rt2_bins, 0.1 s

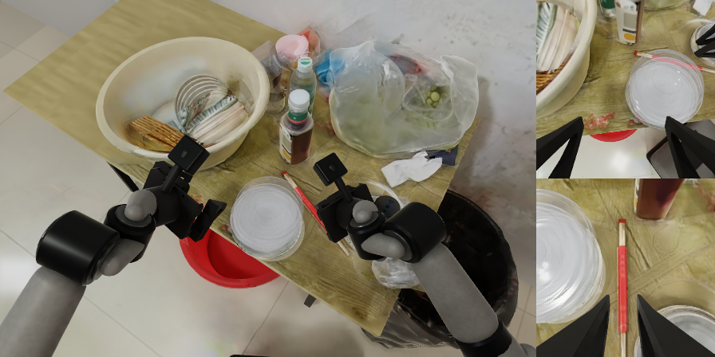R 513 7 75, 49 36 -79, 60 -80 0, 27. L 483 229 167, 55 -41 -72, -60 -80 0, 81. Base. Camera 235 98 708, 46 4 -89, 6 -100 -1

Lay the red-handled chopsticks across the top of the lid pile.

0 127 128 116 127 130 128 176 128 128 128 128 128 128 23 128 128 128
